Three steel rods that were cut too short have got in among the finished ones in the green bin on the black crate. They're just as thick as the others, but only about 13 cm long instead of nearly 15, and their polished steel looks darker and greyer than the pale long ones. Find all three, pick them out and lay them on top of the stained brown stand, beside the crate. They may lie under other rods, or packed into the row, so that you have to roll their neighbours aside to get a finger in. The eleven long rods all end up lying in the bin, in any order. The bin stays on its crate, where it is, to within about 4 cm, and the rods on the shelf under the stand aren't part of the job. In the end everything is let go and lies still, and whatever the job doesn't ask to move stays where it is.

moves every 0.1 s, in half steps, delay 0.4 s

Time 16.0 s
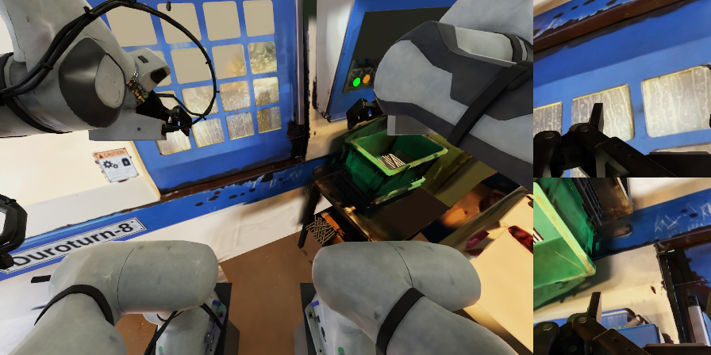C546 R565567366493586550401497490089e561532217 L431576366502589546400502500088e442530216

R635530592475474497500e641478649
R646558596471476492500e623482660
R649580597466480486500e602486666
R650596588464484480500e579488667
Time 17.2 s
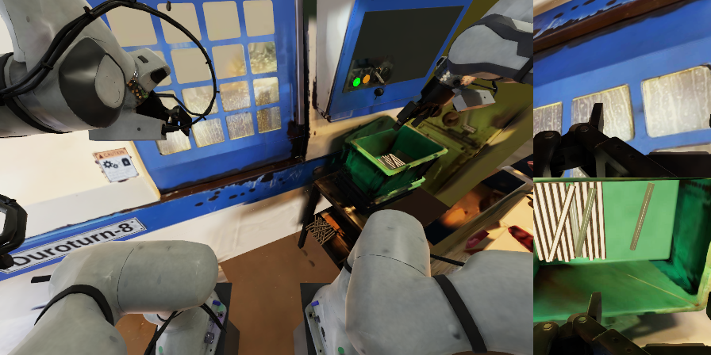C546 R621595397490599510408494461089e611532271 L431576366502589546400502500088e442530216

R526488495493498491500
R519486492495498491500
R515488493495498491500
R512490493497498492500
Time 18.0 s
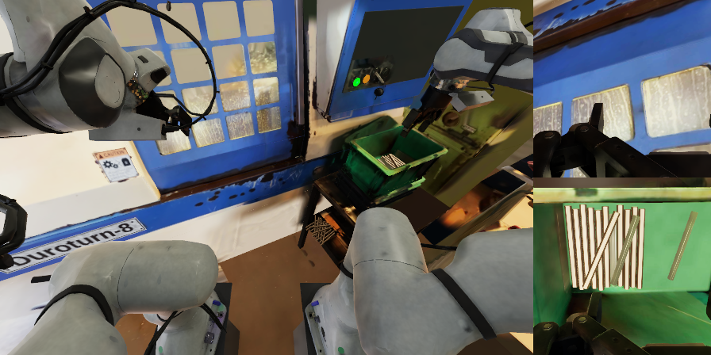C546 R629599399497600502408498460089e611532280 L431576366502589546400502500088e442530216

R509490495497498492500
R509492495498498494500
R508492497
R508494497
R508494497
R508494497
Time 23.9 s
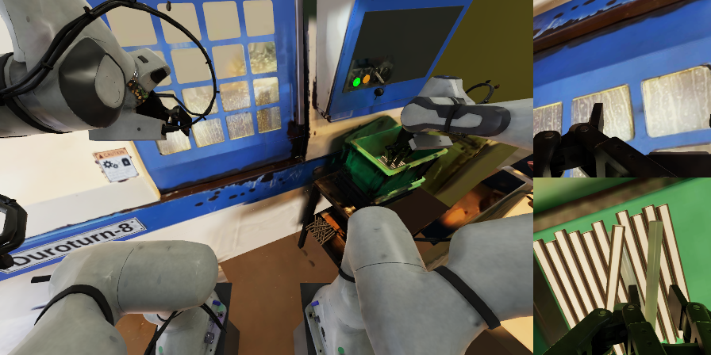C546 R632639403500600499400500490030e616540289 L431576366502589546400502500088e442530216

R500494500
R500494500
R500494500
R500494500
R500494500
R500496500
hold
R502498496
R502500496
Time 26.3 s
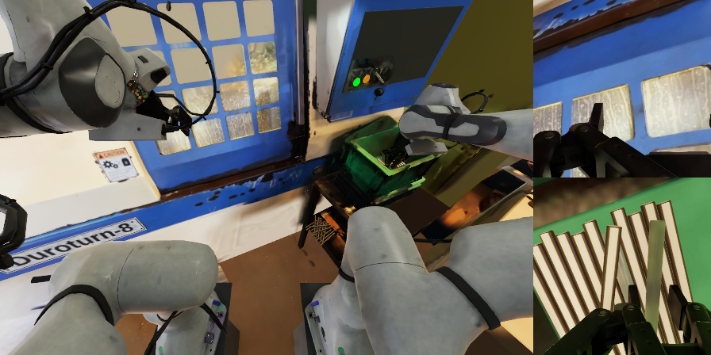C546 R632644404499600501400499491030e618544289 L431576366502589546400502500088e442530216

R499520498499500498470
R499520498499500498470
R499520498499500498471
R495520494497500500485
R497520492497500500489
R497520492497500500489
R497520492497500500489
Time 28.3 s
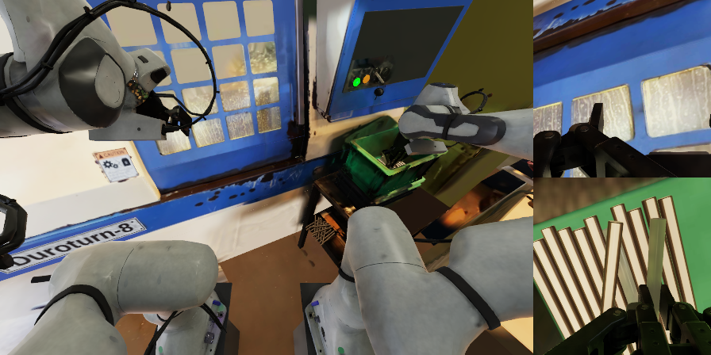C546 R631642405500600502400500490012e618544289 L431576366502589546400502500088e442530216

R504466482493500501490
R502468483493500501490
R503468485494498499490
R503468485494498499490
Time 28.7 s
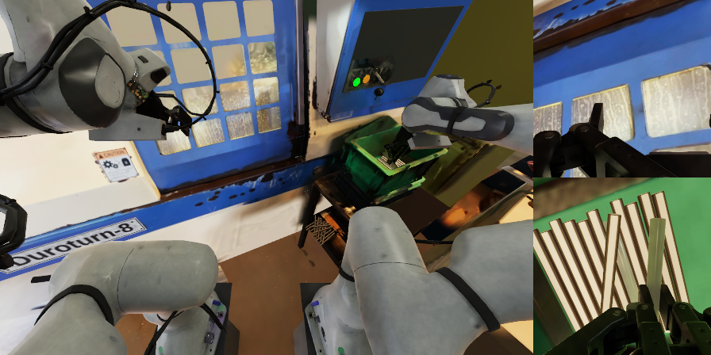C546 R631637405500600503400500491012e618543288 L431576366502589546400502500088e442530216

R503468485494498499490
R503468485494498499490
R503468485494498499490
R503470485494498499490
R505474486
R504484492
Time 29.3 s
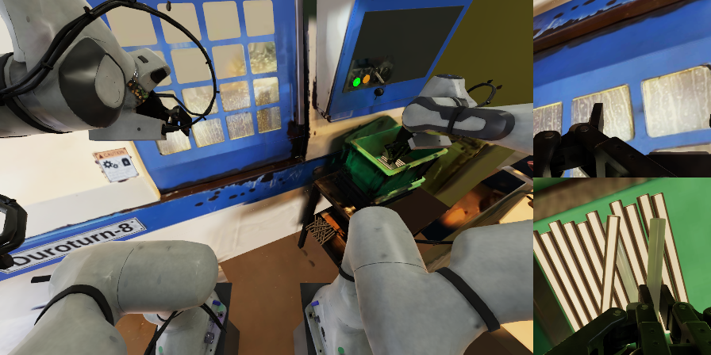C546 R631637405499600503400499492012e617542287 L431576366502589546400502500088e442530216

R501494494
R499498496
hold
hold
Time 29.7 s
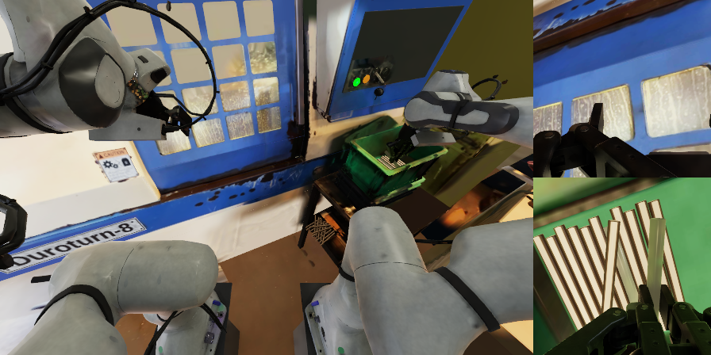C546 R632633403500600501400500492012e616540287 L431576366502589546400502500088e442530216

R499462496
R499424496
R503378495
R508350491
R512338486
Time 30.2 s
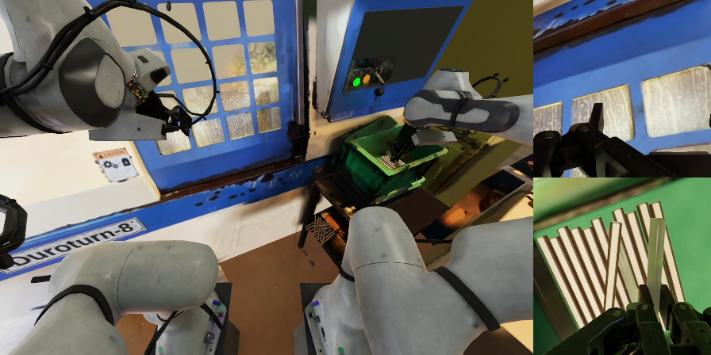C546 R631633403500600500400500491012e615538287 L431576366502589546400502500088e442530216

R514338482
R518376458499508496490
R522412440499518496490
R522452437499518498490
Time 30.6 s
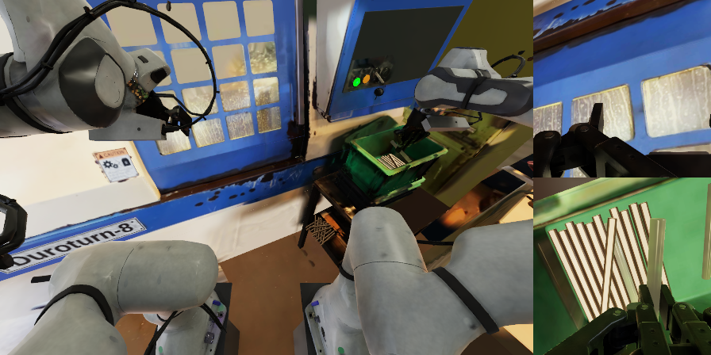C546 R631613402498600501400498491012e612534284 L431576366502589546400502500088e442530216

R522482424500524500490
R519502417500530500490
R517508408500534500490
R512508427502530499490
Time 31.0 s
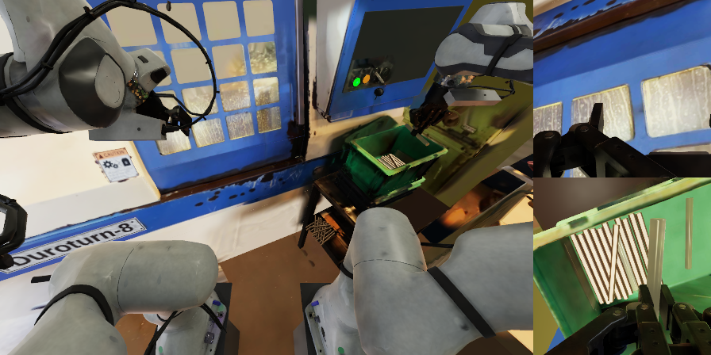C546 R634594395500600500400500496012e606527278 L431576366502589546400502500088e442530216

R510506429502530499490
R510506429503532498490
R513506422504534499490
R511504436506530498490
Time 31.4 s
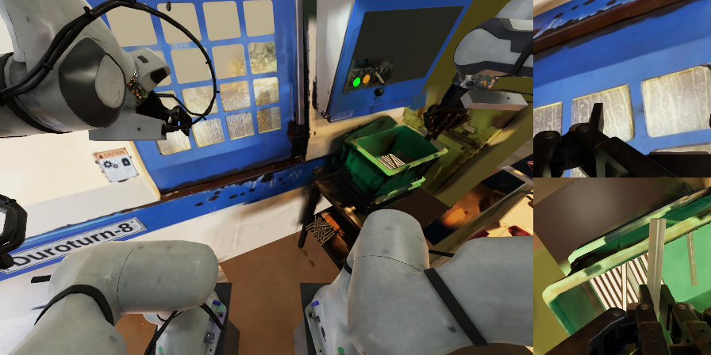C546 R637594381499600498400499509012e603525268 L431576366502589546400502500088e442530216

R512522440507530499490
R508540445507530499490
R509556443507532499490
R503544462509524498490
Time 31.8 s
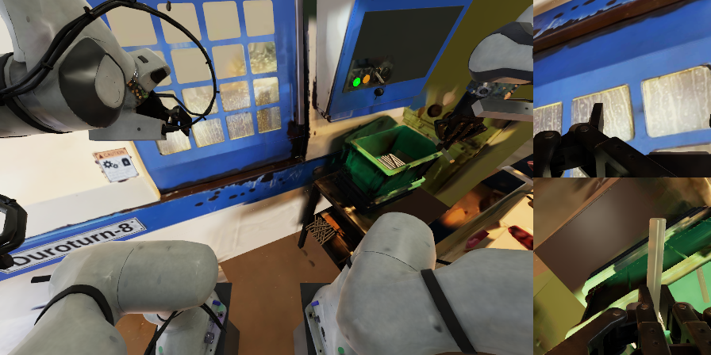C546 R639595370500600497402500520012e600524260 L431576366502589546400502500088e442530216

R502554480509516498490
R502566499510510497490
R503582508510506497490
R506574511510504497490
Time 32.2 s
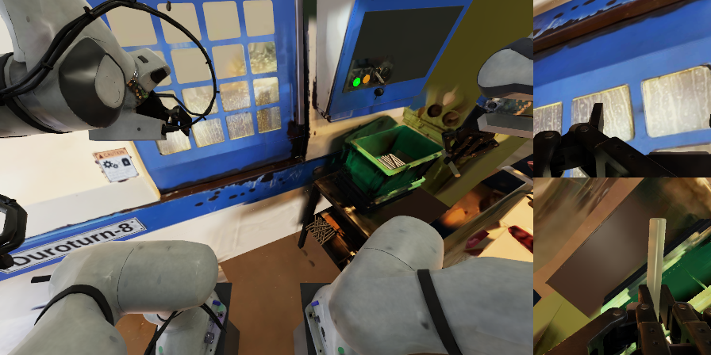C546 R640602359499600496406500533012e596523253 L431576366502589546400502500088e442530216

R505580513509504498490
R506582518510504497490
R504592522510504497490
R501576524509504498490
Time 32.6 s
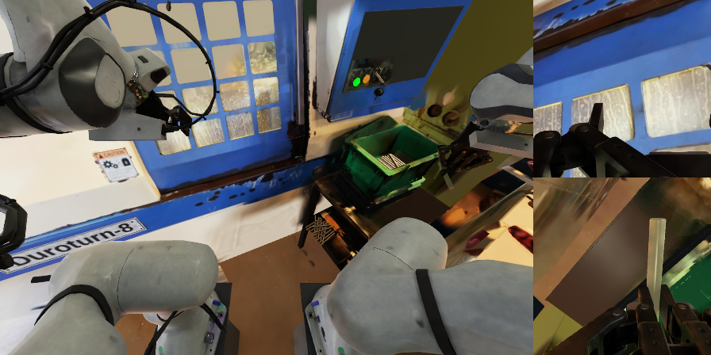C546 R640611357499600496406500535012e596524251 L431576366502589546400502500088e442530216

R500580526509504498490
R501582527509504498490
R502592526509504498490
R501578524509502498490
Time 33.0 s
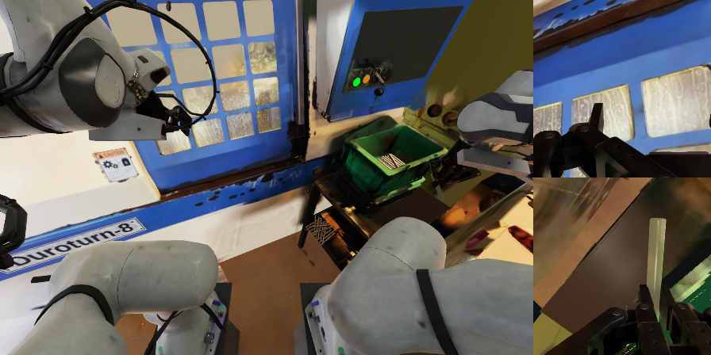C546 R640624356499600496406501535012e598525251 L431576366502589546400502500088e442530216

R498582524510502500490
R498586527510502500490
R497596528510504500490
R495582529510504500490
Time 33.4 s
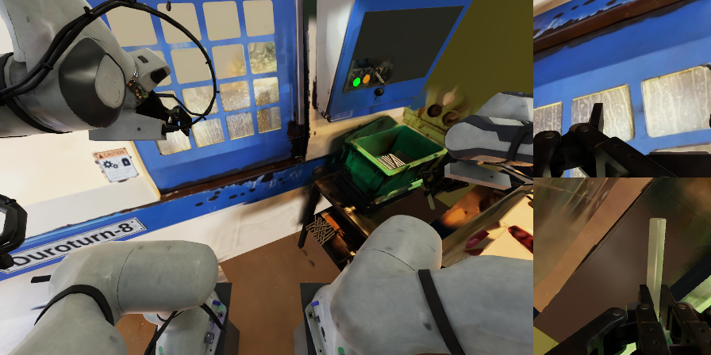C546 R641637356500600496406501535012e602527254 L431576366502589546400502500088e442530216

R491586530510502503490
R490590533510502503490
R492594532511502501490
R492584532511504501490
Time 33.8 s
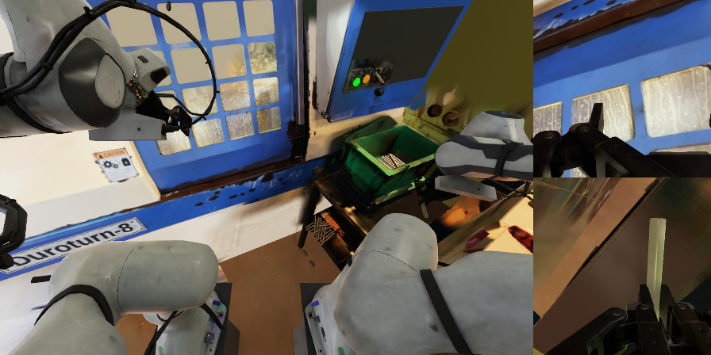C546 R642647356501600495407503535012e605530257 L431576366502589546400502500088e442530216

R490574533511504504490
R493564533510504503490
R496556534510502503490
R499550534508502501490
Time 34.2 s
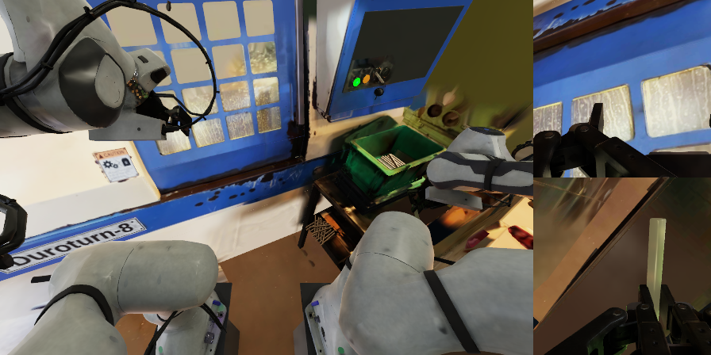C546 R641658355501600496406503535012e610533260 L431576366502589546400502500088e442530216

R499546534508502501490
R499542534510504500490
R497536532510504500490
R497536532508504501490
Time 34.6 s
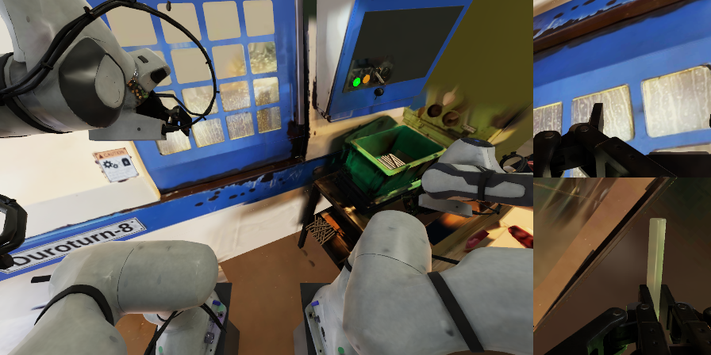C546 R641666355500600496406502535012e613537261 L431576366502589546400502500088e442530216

R496536531508502501490
R497532532508502501490
R495530532508502501490
R495528532508502501490
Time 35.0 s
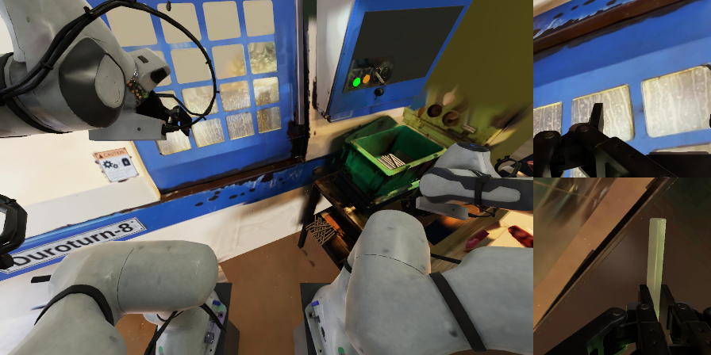C546 R641668356500600496407502536012e615539262 L431576366502589546400502500088e442530216

R496526531508502501490
R496524531508504501490
R496522531508504501519
R496520531510504500519
